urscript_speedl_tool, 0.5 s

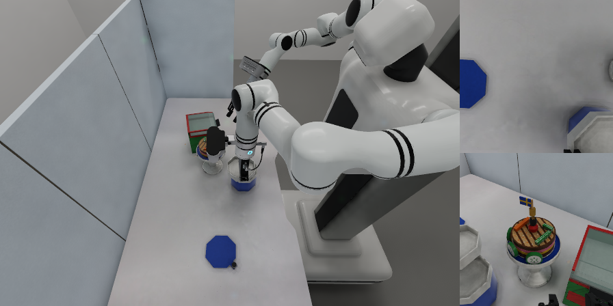R 13 558 652, -55 71 -45, -64 0 77, 37. L 44 589 375, 0 100 0, -6 0 100, 3. Camera 730, 0 77 64, 100 0 0

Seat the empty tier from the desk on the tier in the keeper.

speedl(in_tool([0.000, 0.000, 0.000, 0.00, 0.00, 0.00]), a=5) # right
rq_move(105) # right
speedl(in_tool([-0.022, 0.045, 0.026, 0.01, -0.01, 0.10]), a=5) # left
rq_move(255) # left
